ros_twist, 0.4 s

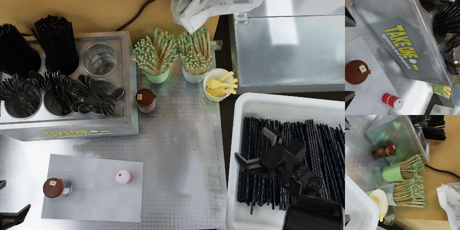R 404 -300 209, 70 61 -39, 59 -79 -17, 107. L 289 329 201, 55 -53 -64, -69 -72 0, 88. Camera 273 -88 1159, 22 -1 -98, -6 -100 0

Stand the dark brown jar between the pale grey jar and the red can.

right_twist: {linear: {x: 0.174, y: 0.312, z: -0.022}, angular: {x: 0.06, y: 0.00, z: 0.58}}
right_gripper: {position: 0.107}
left_twist: {linear: {x: 0.000, y: 0.000, z: 0.000}, angular: {x: 0.00, y: 0.00, z: 0.00}}
left_gripper: {position: 0.088}
